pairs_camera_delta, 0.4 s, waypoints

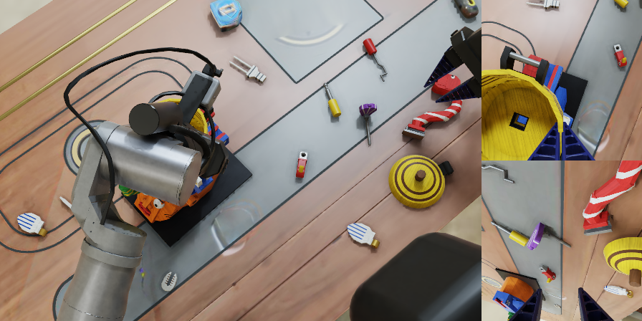R 346 -124 1187, -56 40 73, 61 79 4, 33. L -59 -26 1030, 22 -14 97, 90 41 -14, 4. Camera 1201, 0 -34 -94

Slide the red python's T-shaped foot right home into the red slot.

R: position x=+78 y=+5 z=+78 rotation rx=-11.6 ry=+12.6 rz=+1.6 grip=-1 | L: position x=+0 y=+0 z=+0 rotation rx=-0.1 ry=-0.1 rz=-0.1 grip=-4
